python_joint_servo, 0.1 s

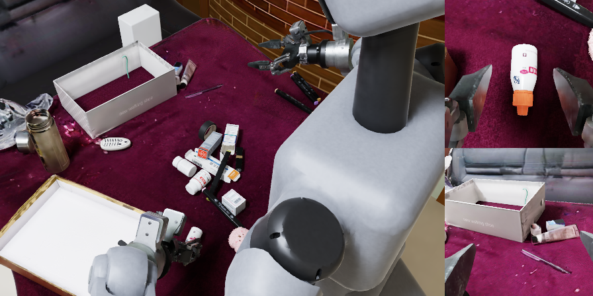R joints -99 64 73 135 39 -33 -25, 417 -320 205, 92 28 -26, 29 -96 1, 88. L joints 127 -9 -67 -134 -42 16 32, 265 138 59, 22 -69 -69, -96 -30 -1, 52. Camera -109 495 899, 41 -53 -74, -79 -61 0
right.servo_j([-1.724, 1.113, 1.273, 2.364, 0.680, -0.577, -0.438])
right.gripper.move(0.088)
left.servo_j([2.220, -0.152, -1.178, -2.347, -0.725, 0.286, 0.565])
left.gripper.move(0.052)

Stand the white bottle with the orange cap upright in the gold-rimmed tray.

left.servo_j([2.250, 0.029, -1.071, -2.309, -0.782, 0.200, 0.385])
left.gripper.move(0.046)
